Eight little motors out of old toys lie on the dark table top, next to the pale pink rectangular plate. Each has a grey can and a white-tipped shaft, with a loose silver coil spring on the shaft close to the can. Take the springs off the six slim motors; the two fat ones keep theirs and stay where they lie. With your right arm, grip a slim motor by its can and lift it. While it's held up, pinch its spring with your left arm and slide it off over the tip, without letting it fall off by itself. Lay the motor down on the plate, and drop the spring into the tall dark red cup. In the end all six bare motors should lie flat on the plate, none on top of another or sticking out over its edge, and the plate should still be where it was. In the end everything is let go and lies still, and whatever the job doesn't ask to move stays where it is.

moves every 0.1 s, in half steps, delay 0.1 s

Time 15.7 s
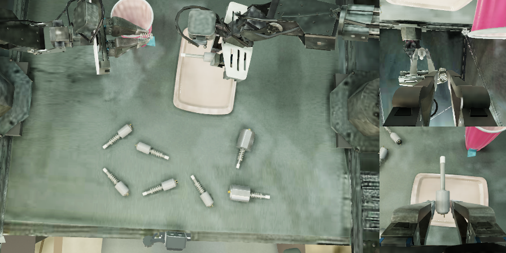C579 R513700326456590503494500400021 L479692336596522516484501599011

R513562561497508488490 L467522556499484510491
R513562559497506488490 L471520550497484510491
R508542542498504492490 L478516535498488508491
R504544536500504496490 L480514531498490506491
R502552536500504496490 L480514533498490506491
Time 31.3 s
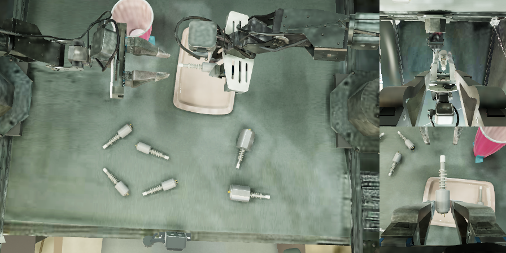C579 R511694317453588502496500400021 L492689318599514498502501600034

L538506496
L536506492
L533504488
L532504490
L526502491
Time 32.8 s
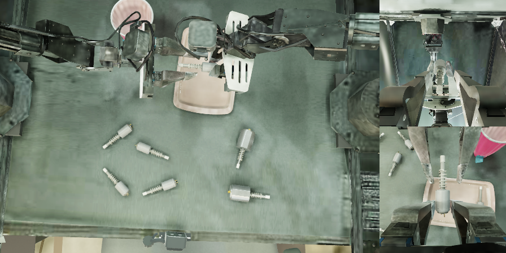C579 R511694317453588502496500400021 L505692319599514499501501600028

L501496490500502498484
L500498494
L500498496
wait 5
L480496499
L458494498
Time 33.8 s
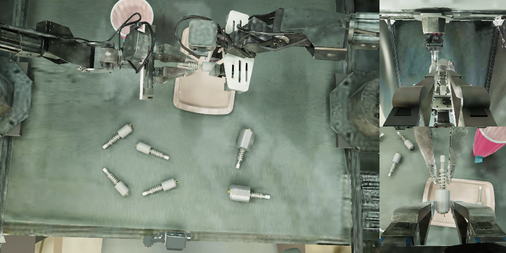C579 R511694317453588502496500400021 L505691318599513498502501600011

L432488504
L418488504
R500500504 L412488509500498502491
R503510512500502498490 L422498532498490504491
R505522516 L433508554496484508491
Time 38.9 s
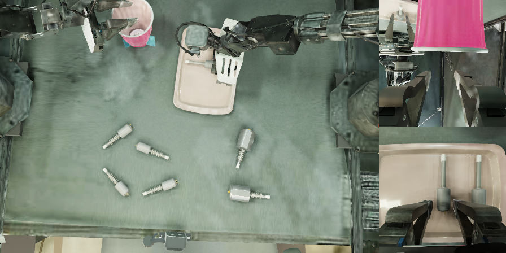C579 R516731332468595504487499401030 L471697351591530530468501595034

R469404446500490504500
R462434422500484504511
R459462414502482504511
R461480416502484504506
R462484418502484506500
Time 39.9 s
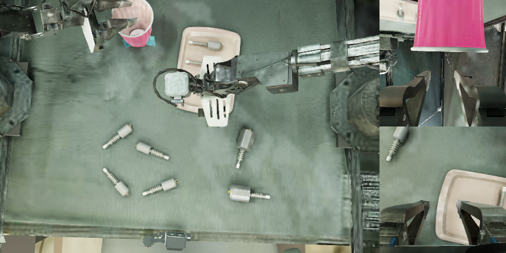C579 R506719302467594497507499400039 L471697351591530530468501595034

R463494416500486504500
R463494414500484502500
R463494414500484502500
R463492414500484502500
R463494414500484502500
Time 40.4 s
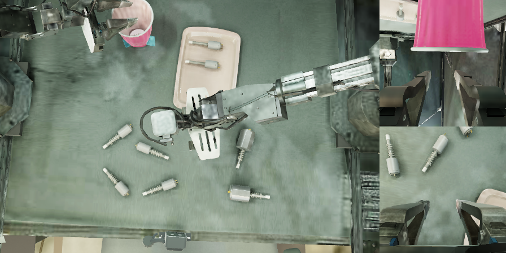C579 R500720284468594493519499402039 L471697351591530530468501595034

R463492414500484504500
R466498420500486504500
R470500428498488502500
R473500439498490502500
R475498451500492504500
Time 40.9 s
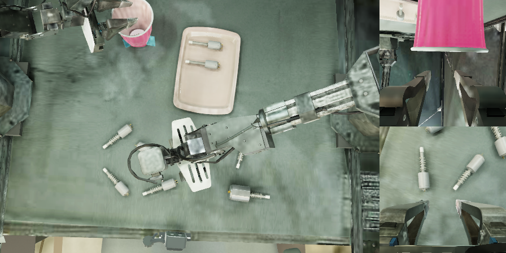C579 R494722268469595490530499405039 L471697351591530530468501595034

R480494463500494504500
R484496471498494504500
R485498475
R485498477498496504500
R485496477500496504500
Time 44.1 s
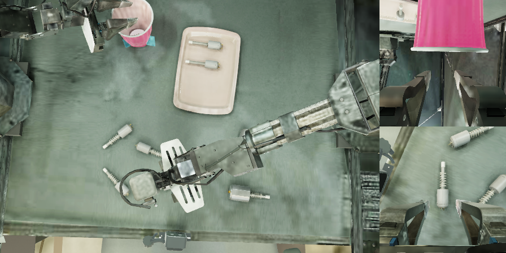C579 R489726258468594487537499407040 L471697351591530530468501595034

R494558498
R500542500
R502526502
R504520502
R506516502
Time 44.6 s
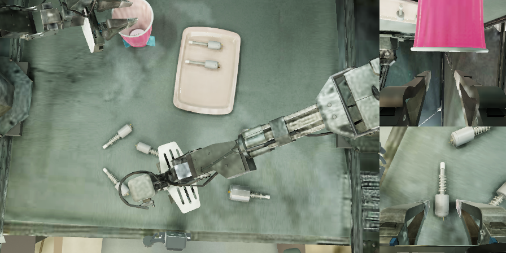C579 R488732257467593486537499407040 L471697351591530530468501595034

R506518502
R506516502
R506514502502502496470
R506510502502502498470
R504506502502500498482
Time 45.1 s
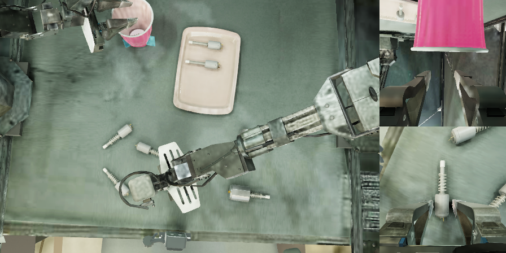C579 R488734257468594487537499407024 L471697351591530530468501595034

R502504502500500500490
R504504502500500498490
R504504502500500498490
R504474504
R504444506
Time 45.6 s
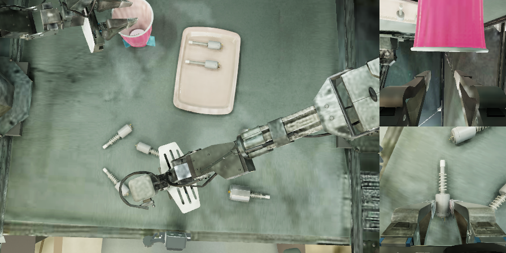C579 R488734257468594487537500407021 L471697351591530530468501595034

R500442504
R495424518498504508490
R498412536497508512490
R503406548497510512490
R512422567499516510490 L509494485500504498500
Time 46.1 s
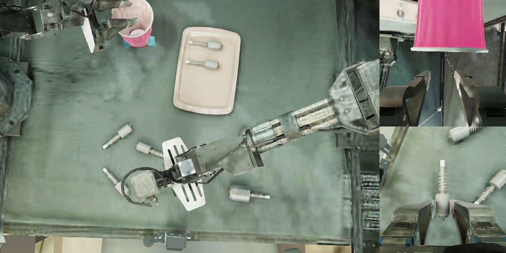C579 R491725260469594488536499407021 L471697351591530530468501595034

R518436575498516508490 L518490471500508496500
R522444581498518508490 L528484460502512496500
R522446581499516510490 L535476450504516492500
R522446581499516510490 L541468446503518490500
R520446579499516510490 L545466441503518488500
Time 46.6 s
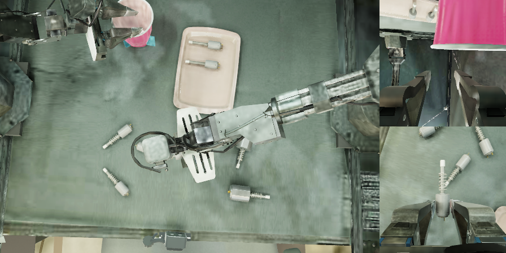C579 R497715275465593491525500403021 L475696344593528523475502597034

R511460553498512508490 L532474462503512490500
R513462553498510508490 L532478460504512492500
R519460561498512508490 L536476456503514490500
R524454575498514508490 L545472439503520488500
R513464557498512508490 L532478458504514492500
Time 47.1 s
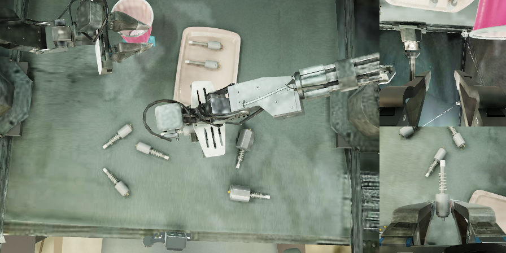C579 R501708288461592494516500401021 L482692333597523513486502599034

R515466555500510506490 L530482462504512492500
R521464559500510506490 L530484460504512492500
R524456573498514508490 L535484448501516490500
R515466555498512506490 L526486463502510492500
R517472551498512506490 L521490473502508492500
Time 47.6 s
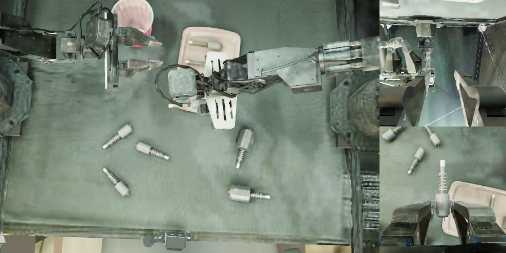C579 R505702301458590497507500400021 L487690323598518503497502600034

R516472545500508506490 L519492477502506494500
R517470551500510506490 L519492475502508494500
R515474549500510504490 L517492477502508494500
R512480535500508504490 L513490483502504494500
R509484526500506504490 L510490491
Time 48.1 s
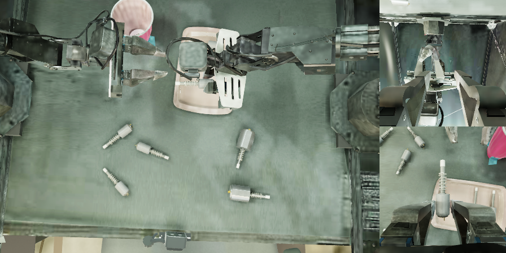C579 R509697310455589500501500400021 L490690318599515499501502600034

R507484524 L508490496
R505484524 L506490498
R505486524498504502490 L506490500
R505486522498506502490 L506490500
R505486520500506504490 L506490500
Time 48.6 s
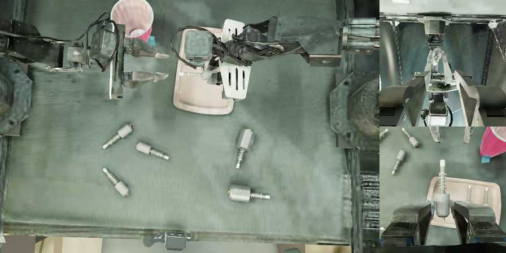C579 R511696314455589500498500400021 L490690318599515498501502600034

R503484520500504504490 L504494500
R503488516 L502496500
R501490512
R498490508
R498492506
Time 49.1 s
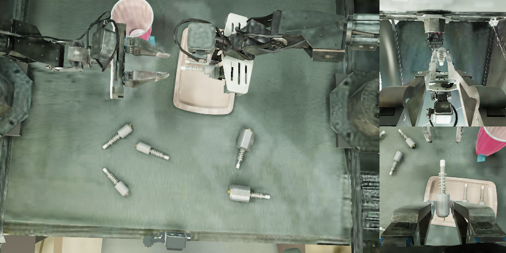C579 R512695316454589501497499400021 L491689318599514498502501600034

R498492506
R498492506
R498492506
R498494502
R498496502
hold
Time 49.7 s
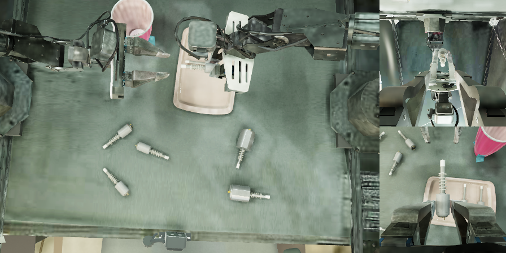C579 R512694317454589501496499400021 L491689318599514498502501600034

hold
R496496500 L524504499
R496496500 L546508500
L542510498
L538510496
L536510498
L534510498
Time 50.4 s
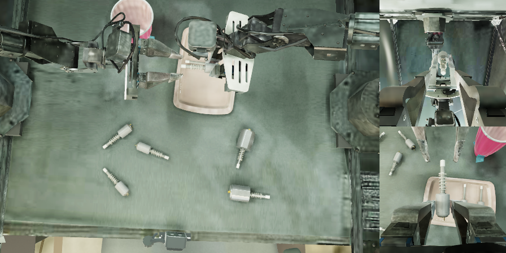C579 R512694317454589501496499400021 L499690317599513498502501600034

L528508498
L520506501
L518504499
L516506499
L516504497
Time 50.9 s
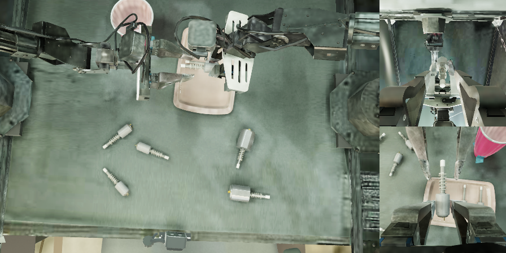C579 R511694317453588501496499400021 L504691318599513498501501600034

L516504497
L514502497
L508502500
hold
L502500498502502500472
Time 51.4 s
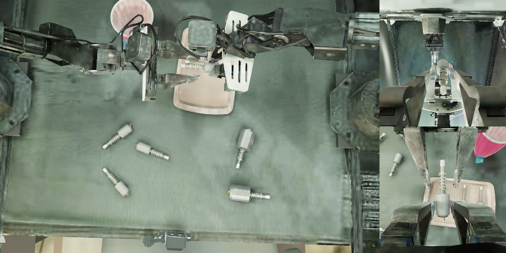C579 R511694317453588501496499400021 L507692317599513498502501600034

L502502498502502500472
L500500500500500500484
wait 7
L484496501
L466496502
L438492501
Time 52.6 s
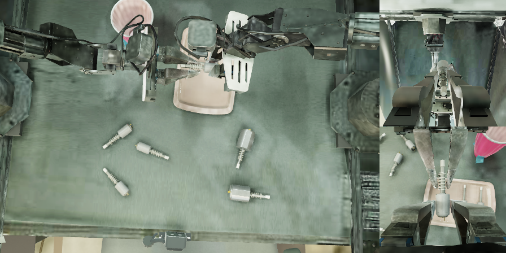C579 R511693317453588501496499400021 L506692317599513498502501600011

L420488502
L430490502
L431496516498496502491
L426502530498492506491
L428506540498490506491
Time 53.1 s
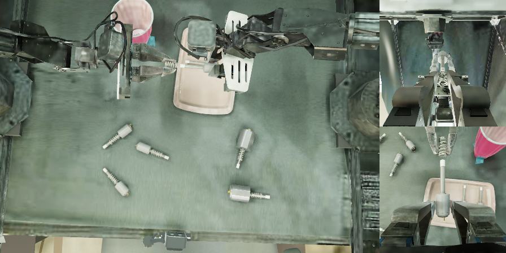C579 R511693317453588501497499400021 L493689318599513499501500600011

R502518502500502498490 L439516555497484510491
R502530504500504494490 L450524567497480512491
R504542504500504492490 L454528573497478514491
R506564506499508488490 L456528574497478512491
R508582506497510486490 L458530570497478512491
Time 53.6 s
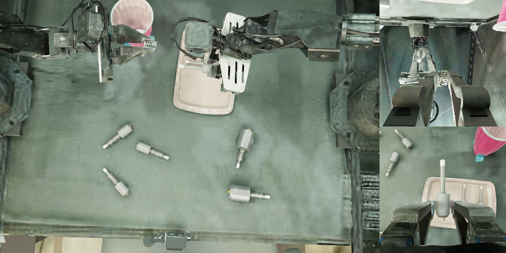C579 R510697318455589502495500400021 L482691331598519510489500599011

R509588510499510484490 L460528566495480512491
R508590508499508486490 L461528560495482512491
R508592506499506488490 L463526556497482512491
R508586504499506490490 L465526550497484512491
R510558501500504492490 L474522529496490508491
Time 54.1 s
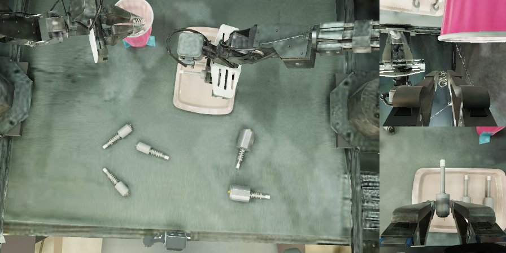C579 R510715320463593504488500401021 L476694344594525523476500597011

R510548499 L477520527496490506491
R510546499 L479520523496492506491
R512548497 L479518525496492506491
R510540497 L479518521496492506491
R510532497 L483516515496494506491
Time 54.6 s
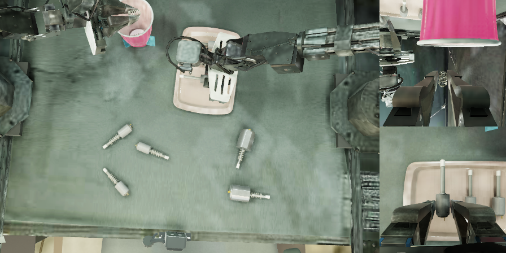C579 R510724320465593505487500401021 L473695350592528528471499596011

R512528497 L486514509496496504491
R512526497 L490512505496496502491
R512524497 L492510502
R512524497 L492510500
R512524497 L492512500
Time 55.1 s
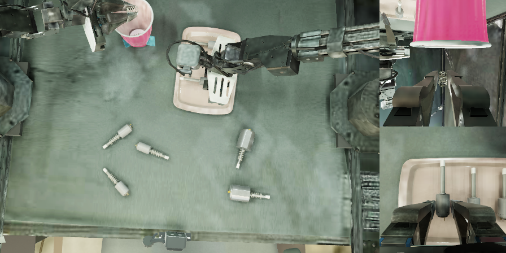C579 R510729320465593505487500401021 L472696352591529530469500595011

R512522497 L492512498
R512514497 L494510498
R510508497 L496508500
R512508497 L498506500498500502525
R512508497 L498504502498500502525
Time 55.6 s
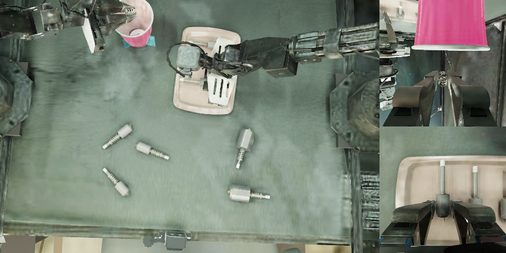C579 R510731320465593505487500401021 L471697351591530530469500595013

R512508497 L498504502500500502519
R508506498
R506502500
hold
hold
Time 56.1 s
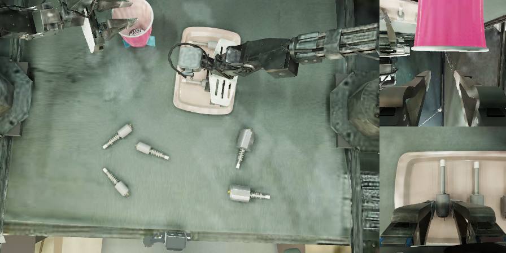C579 R512732320466594505486500401021 L471697351590530530469500595034

hold
hold
R498498500500500500514
R500500500500500500510
R498498500500500500506
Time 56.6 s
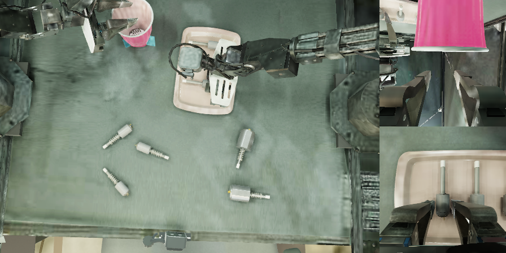C579 R512732320466594505487500401026 L471697351590530530469500595034

hold
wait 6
R498466498
R496434498
R473416473498508502500
R449416447498516504500
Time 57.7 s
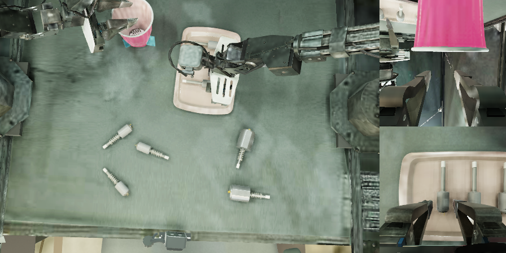C579 R512726319467594505485500401030 L471697351590531530469500595034

R440446425498516504510
R438470421498514504510
R442492429498516502507
R461500454500510502500
R459500454500508502500
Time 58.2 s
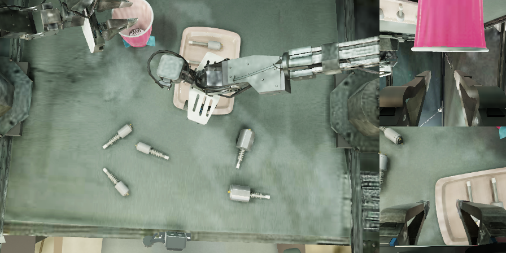C579 R501718306467594507472497404039 L471697351590531530469500595034

R453500446500512502500
R444500433498516502500
R461500448500508502500
R461502448500510502500
R453500446498514502500
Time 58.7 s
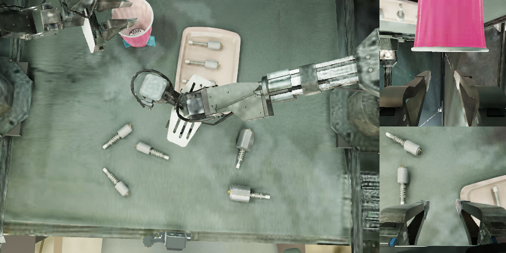C579 R492719295467594509462496408040 L471697351590531530469500595034

R444500435498516502500
R459496448500508502500
R461496450500510502500
R453496444498514502500
R444494433498516504500
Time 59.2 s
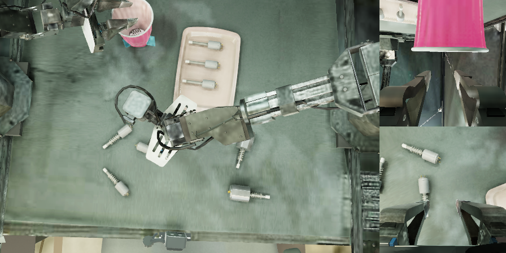C579 R483720285468594511452494413040 L471697351590531530469500595034

R461496448500510504500
R461494448500510504500
R453494444498514504500
R446496433498516502500
R461492448500510502500
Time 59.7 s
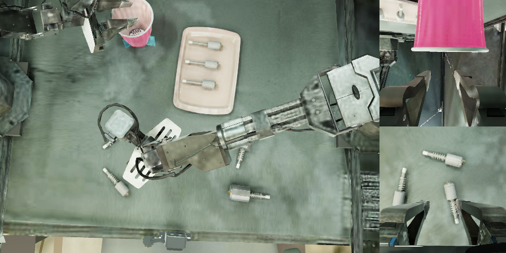C579 R474721274469594514442492419040 L471697351590531530469500595034

R465492450500510504500
R462494456498512504500
R462496456498512504500
R468496458500510504500
R476492467500506504500
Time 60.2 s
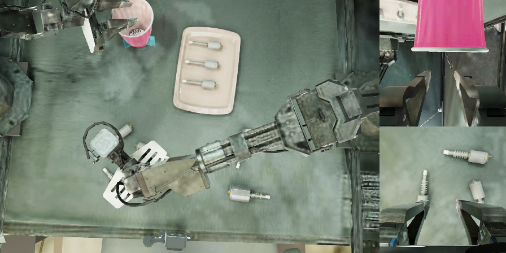C579 R466723264470594516435492425040 L471697351590531530469500595034

R481492473500504504500
R483494477500504504500
R485496483500506504500
R487494481500504504500
R487494483500504504500
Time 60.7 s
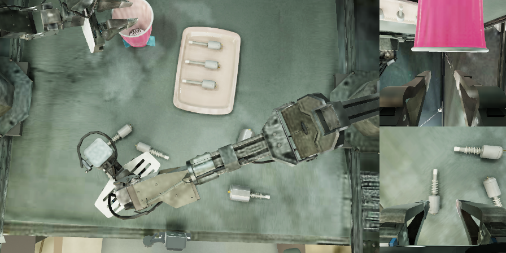C579 R463725260471594517431492428040 L471697351590531530469500595034

R487492483500504504500
R487492483500504506500
R491490486
R493488490
R494484494
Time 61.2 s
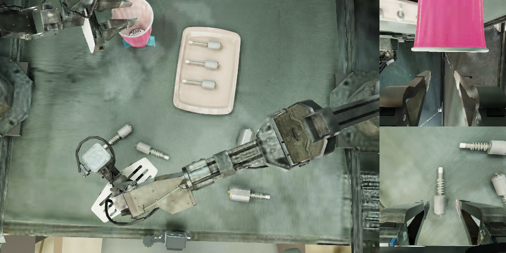C579 R461727258471594517430491429040 L471697351590531530469500595034

R496482494
R496484494
R496482496
R498484494
R498488496
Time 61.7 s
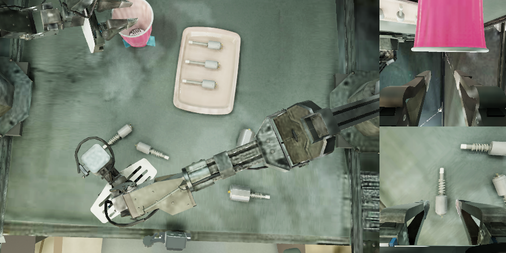C579 R461726257470594518430491430040 L471697351590531530469500595034

R500488496
R498492498
R498492502
R498492500
R500494500
R498492500
R498494500
R500494500
R498494500
hold
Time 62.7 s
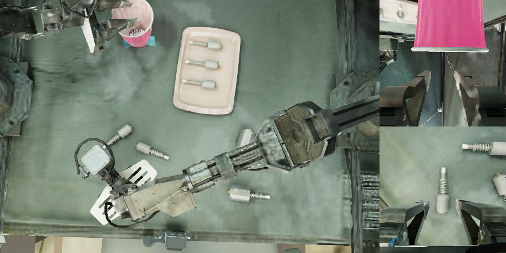C579 R460725257469594517430490429040 L471697351590531530469500595034

hold
hold
R504524496
R508548492
R512564491
R512562491
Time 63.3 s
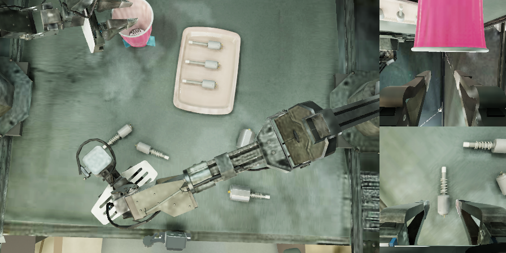C579 R460728256468593517430489430040 L471697351590531530469500595034

R510548495
R510534499
R510528501502500494500
R510526501502500494500
R510524501
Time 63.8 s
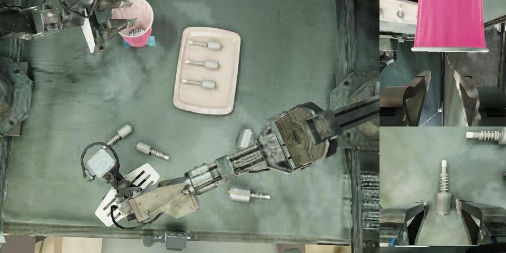C579 R461732255467593517430488430040 L471697351590531530469500595034

R508522502
R508522502502498496470
R506520500500500496470
R506518500500500496482
R504514500500500496490
R504514500500500496490
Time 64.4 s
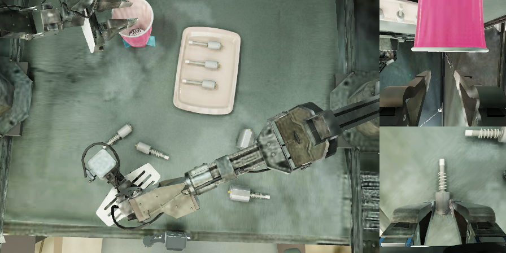C579 R461733255468593517430489430020 L471697351590531530469500595034

R502512500500500498490
R506484500
R506454504
R506450504500498498490
R511430519500492502490
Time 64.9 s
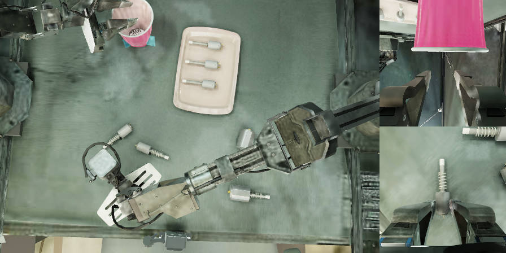C579 R463733256471594518429492430020 L471697351590531530469500595034

R516412533500486508490
R525400547501486510490
R512422539499492510490
R517438551501490510490
R529450561502484508490
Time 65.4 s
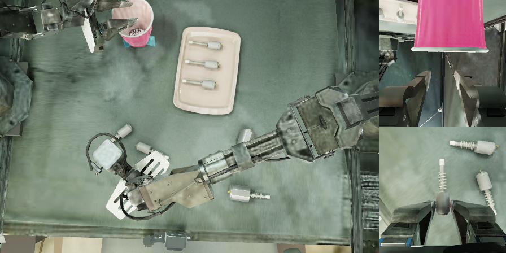C579 R469723261470594516436492423020 L471697351590531530469500595034

R538442570504480508490
R525450553502486508490
R527452555502488508490
R535454558502484508490
R542448566502480508490
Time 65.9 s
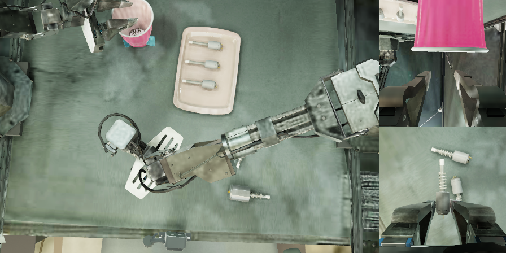C579 R477717271466593514447493416020 L471697351590531530469500595034

R527458553500488508490
R529462555500490508490
R537462556502484506490
R544454564502480508490
R529462553502488506490
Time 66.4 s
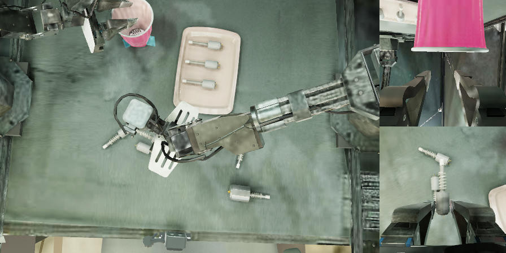C579 R485711282462592511459494409020 L471697351590531530469500595034

R531466554502490506490 L509494487500504498500
R537468556502484506490 L519488473500508496500
R545462562502482506490 L528484460500512494500
R529470553500490506490 L524484467500510494500
R531470552500490506490 L530478462502512492500
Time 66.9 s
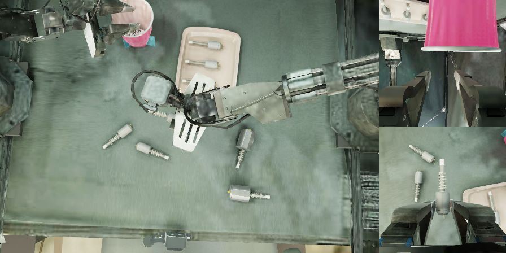C579 R494705294459591509471496404020 L473697347592530526472501596034

R539472554502484504490 L538472454501514490500
R546466564502482506490 L545470441503518488500
R531474550502490506490 L534476456503514490500
R531476550500490506490 L536476454501514490500
R539474550502484504490 L541476446501516490500
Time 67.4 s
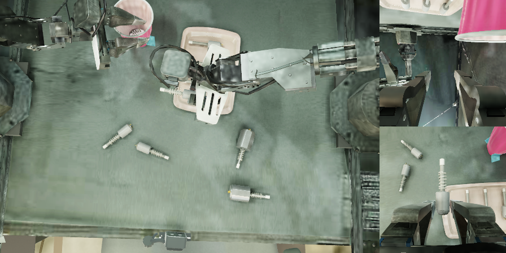C579 R502700304456590506483498401020 L479693338595525518481501598034

R543470560502486504490 L545474435501520490500
R537476556500490504490 L543478438501520490500
R530484540500492504490 L535484446501516490500
R522488531500494502490 L529486452501514490500
R517492523500496502490 L526486461502512492500
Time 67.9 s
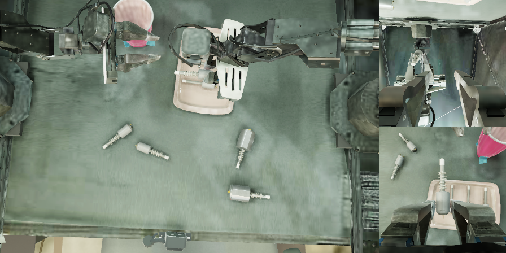C579 R509695314454589502495500400020 L486690327598519506493502600034

R511494517 L521486473502508494500
R505496512 L517490477502506494500
R502500506 L515490477502506494500
R500500506 L515492477502506494500
R500500506 L513492477502506496500
